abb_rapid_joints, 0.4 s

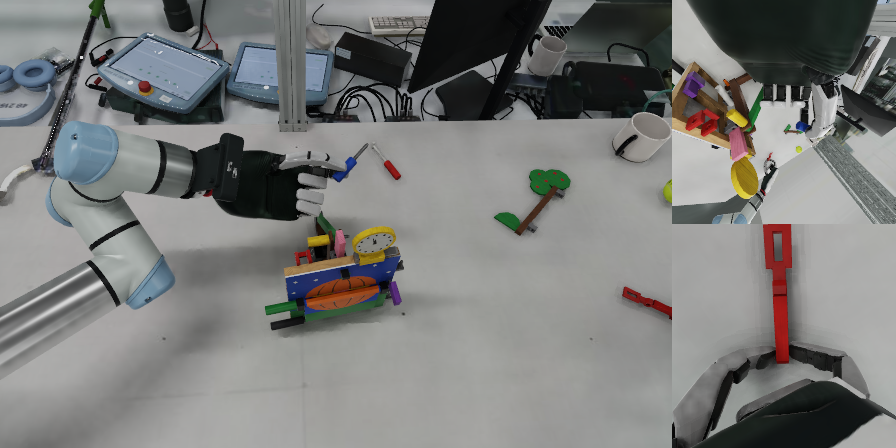R joints 35 -123 99 -31 49 -233, 446 -735 9, 11 15 -98, 84 -54 1, 12, tips 24 113 201, 29 138 202, 11 102 144, -14 105 142, -31 108 141. L joints -44 -136 -68 -162 238 -201, 627 -75 259, -10 -95 28, 24 -30 -92, 14, tips -28 104 208, -30 133 209, -15 98 148, 10 103 143, 26 109 141. Camera 189 -13 804, 52 -6 -85, -5 -100 4
T_ROB_R: MoveAbsJ [34.7,-122.6,99.4,-31.0,48.6,-233.2], vmax, fine, tool0;
T_ROB_R: g_MoveTo 11.8;
T_ROB_R: Set_thumb [23.5,112.7,200.6];
T_ROB_R: Set_index [28.8,138.2,201.6];
T_ROB_R: Set_middle [11.0,102.3,144.2];
T_ROB_R: Set_ring [-14.0,104.6,142.2];
T_ROB_R: Set_little [-31.4,107.9,141.2];
T_ROB_L: MoveAbsJ [-44.2,-135.5,-67.6,-162.2,238.0,-200.5], vmax, fine, tool0;
T_ROB_L: g_MoveTo 13.6;
T_ROB_L: Set_thumb [-28.1,103.8,207.8];
T_ROB_L: Set_index [-30.4,132.6,208.6];
T_ROB_L: Set_middle [-14.5,97.9,148.0];
T_ROB_L: Set_ring [9.8,103.3,143.4];
T_ROB_L: Set_little [26.4,108.6,140.6];

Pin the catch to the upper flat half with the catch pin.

T_ROB_R: MoveAbsJ [38.3,-124.3,103.2,-30.7,50.9,-237.0], vmax, fine, tool0;
T_ROB_R: g_MoveTo 0.0;
T_ROB_R: Set_thumb [23.6,112.5,200.8];
T_ROB_L: MoveAbsJ [-44.5,-134.6,-67.4,-163.2,237.6,-200.5], vmax, fine, tool0;
T_ROB_L: g_MoveTo 0.0;
T_ROB_L: Set_thumb [-28.3,103.0,208.3];
T_ROB_L: Set_index [-30.4,132.5,208.5];
T_ROB_L: Set_ring [9.7,103.3,143.1];
T_ROB_L: Set_little [26.4,108.6,140.5];
